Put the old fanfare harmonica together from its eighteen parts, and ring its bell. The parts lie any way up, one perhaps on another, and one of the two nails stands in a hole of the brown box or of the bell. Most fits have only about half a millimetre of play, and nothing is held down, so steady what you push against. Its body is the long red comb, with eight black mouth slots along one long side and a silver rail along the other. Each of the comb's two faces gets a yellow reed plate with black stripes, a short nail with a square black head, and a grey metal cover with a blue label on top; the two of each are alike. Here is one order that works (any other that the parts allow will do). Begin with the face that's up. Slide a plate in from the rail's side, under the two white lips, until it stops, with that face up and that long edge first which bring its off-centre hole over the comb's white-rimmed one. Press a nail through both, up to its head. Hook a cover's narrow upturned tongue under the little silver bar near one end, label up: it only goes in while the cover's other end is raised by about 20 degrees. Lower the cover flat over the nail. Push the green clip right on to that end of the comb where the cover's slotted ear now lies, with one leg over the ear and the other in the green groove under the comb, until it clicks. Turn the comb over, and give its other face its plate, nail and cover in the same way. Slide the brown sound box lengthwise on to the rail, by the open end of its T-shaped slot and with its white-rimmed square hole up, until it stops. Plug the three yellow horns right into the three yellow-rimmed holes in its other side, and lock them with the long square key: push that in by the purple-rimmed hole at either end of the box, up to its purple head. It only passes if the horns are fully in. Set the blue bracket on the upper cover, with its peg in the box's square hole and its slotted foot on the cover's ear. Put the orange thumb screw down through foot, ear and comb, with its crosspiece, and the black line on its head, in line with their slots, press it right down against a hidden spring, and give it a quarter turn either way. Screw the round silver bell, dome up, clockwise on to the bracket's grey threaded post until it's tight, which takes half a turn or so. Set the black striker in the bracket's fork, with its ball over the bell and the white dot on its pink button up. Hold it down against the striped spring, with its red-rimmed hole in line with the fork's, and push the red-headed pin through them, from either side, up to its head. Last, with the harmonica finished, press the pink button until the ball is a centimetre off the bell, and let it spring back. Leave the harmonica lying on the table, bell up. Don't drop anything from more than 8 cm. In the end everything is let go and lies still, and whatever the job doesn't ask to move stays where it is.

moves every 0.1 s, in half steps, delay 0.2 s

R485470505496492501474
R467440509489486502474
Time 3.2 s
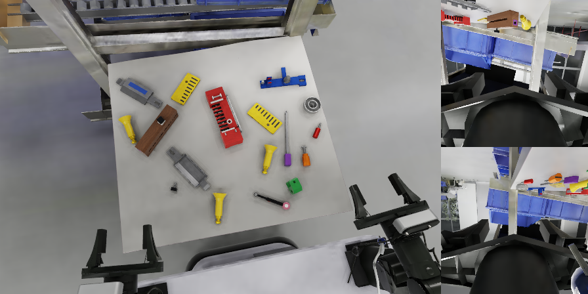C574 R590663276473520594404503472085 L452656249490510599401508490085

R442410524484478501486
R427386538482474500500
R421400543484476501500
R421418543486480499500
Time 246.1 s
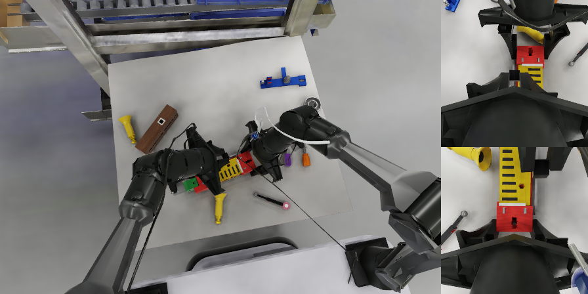C574 R521686291465592484460501592050 L505670290553580527542504409014

L507488485
L504494493
hold
hold
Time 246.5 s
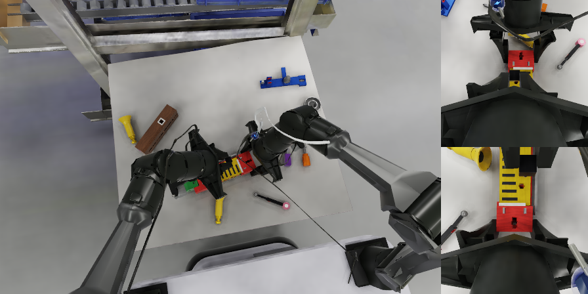C574 R521686291465592484460501592050 L507667288555579525540501408014

hold
L498516500497500503490
L496526499495500505490
L495534497494500507490
L493538496494502507490
L493534496494502507490
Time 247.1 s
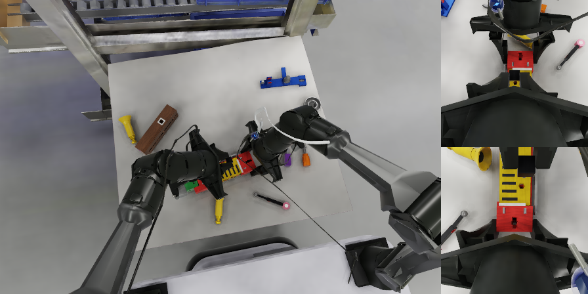C574 R521686291465592484460501592050 L507668288555580524540500408014

L494534499496502507490
L494534501498502508490
L494536501498502508490
L494532501499502506490
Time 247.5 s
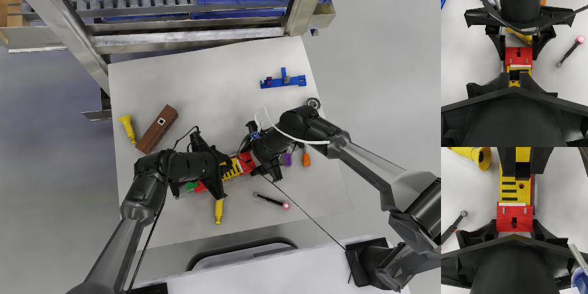C574 R521686291465592484460501592050 L507671287554581522540499408014

L498524502
L502518502502502502490
L502516502
L500514502
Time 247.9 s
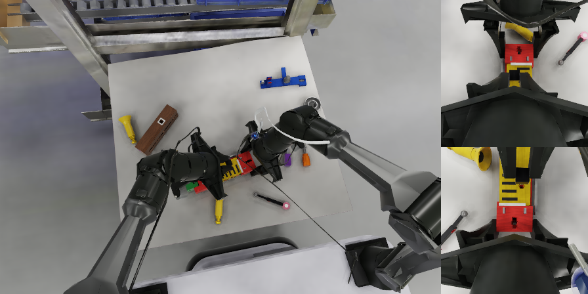C574 R521686291465592484460501592050 L507673287554582522539499408014

L498514500
L496516499
L496516499
L496516499
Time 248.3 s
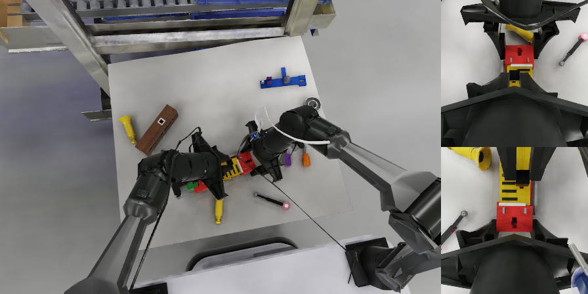C574 R521686291465592484460501592050 L507673288554581522539500408014

L498512502
L498508502
hold
hold
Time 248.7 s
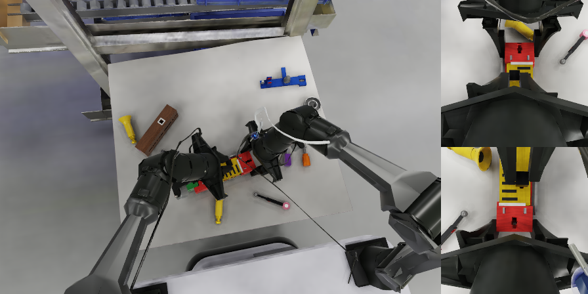C574 R521686291465592484460501592050 L507675288553582522539500408014

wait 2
L500502500
L500502500502500498490
L500506500
L500508500
L500508500
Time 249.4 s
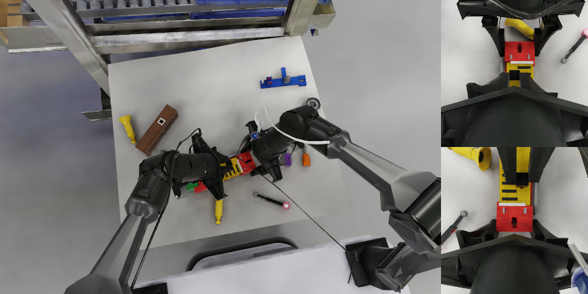C574 R521686291465592484460501592050 L507675287553582522539500408014

L500508502500498502490
L500506500
hold
hold
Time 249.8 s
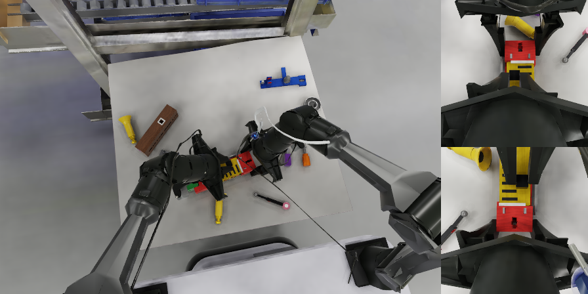C574 R521686291465592484460501592050 L507676288553581523539500408014

hold
L500508498
L500512498
L500512498
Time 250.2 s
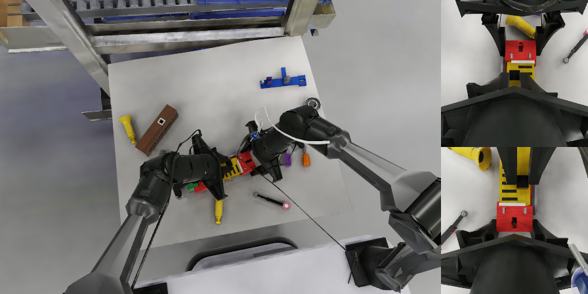C574 R521686291465592484460501592050 L507677288553581523540500408014

L500506498
hold
hold
hold
